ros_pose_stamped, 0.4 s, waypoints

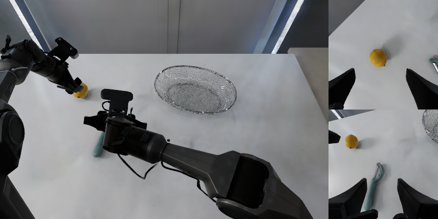R 345 182 136, 64 22 -73, 4 -97 -25, 55. L 491 355 152, 46 -8 -88, -59 -77 -24, 91. Camera -22 32 714, 57 1 -82, 1 -100 0
right_pose: {position: {x: 0.3447, y: 0.1821, z: 0.1362}, orientation: {x: -0.930, y: 0.026, z: -0.343, w: 0.127}}
right_gripper: {position: 0.0547}
left_pose: {position: {x: 0.4906, y: 0.3547, z: 0.1520}, orientation: {x: -0.910, y: 0.337, z: -0.236, w: 0.046}}
left_gripper: {position: 0.0912}

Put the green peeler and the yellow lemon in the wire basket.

right_pose: {position: {x: 0.2982, y: 0.2449, z: 0.0514}, orientation: {x: -0.926, y: 0.032, z: -0.359, w: 0.112}}
right_gripper: {position: 0.0536}
left_pose: {position: {x: 0.5256, y: 0.3742, z: 0.0720}, orientation: {x: -0.907, y: 0.375, z: -0.188, w: 0.010}}
left_gripper: {position: 0.0899}
